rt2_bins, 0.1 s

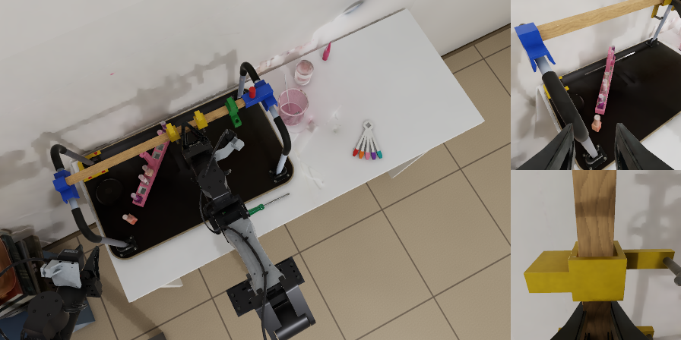R 411 -244 287, 100 -2 -3, -3 0 -100, 16. L 245 71 298, 76 -46 -45, -52 -85 0, 33. Camera 15 -224 1249, 23 -12 -97, -45 -89 0

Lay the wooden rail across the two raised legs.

0 128 128 126 128 128 128 255 128 128 128 128 128 128 166
